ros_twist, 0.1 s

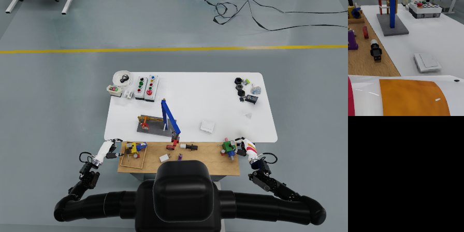R 335 -341 157, 47 78 -42, 88 -47 10, 43, tips -71 106 182, -80 176 201, -69 120 144, -87 119 134, -108 124 126. L 320 341 98, 14 -93 -35, 99 15 -1, 77, tips -1 123 175, -1 219 179, 17 144 132, 32 153 122, 53 161 116. Camera -15 8 1237, 44 1 -90, 1 -100 -1

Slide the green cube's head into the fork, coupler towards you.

right_twist: {linear: {x: 0.001, y: -0.020, z: -0.022}, angular: {x: 0.02, y: 0.06, z: -0.01}}
right_gripper: {position: 0.039}
right_thumb: {thumb_x: 0.000, thumb_y: 0.000, thumb_z: 0.000}
right_index: {index_x: 0.000, index_y: 0.000, index_z: 0.000}
right_middle: {middle_x: 0.000, middle_y: 0.000, middle_z: 0.000}
right_ring: {ring_x: 0.000, ring_y: 0.000, ring_z: 0.000}
right_little: {little_x: 0.000, little_y: 0.000, little_z: 0.000}
left_twist: {linear: {x: 0.000, y: 0.000, z: 0.000}, angular: {x: 0.00, y: 0.00, z: 0.00}}
left_gripper: {position: 0.082}
left_thumb: {thumb_x: 0.000, thumb_y: 0.000, thumb_z: 0.000}
left_index: {index_x: 0.000, index_y: 0.000, index_z: 0.000}
left_middle: {middle_x: 0.000, middle_y: 0.000, middle_z: 0.000}
left_ring: {ring_x: 0.000, ring_y: 0.000, ring_z: 0.000}
left_little: {little_x: 0.000, little_y: 0.000, little_z: 0.000}
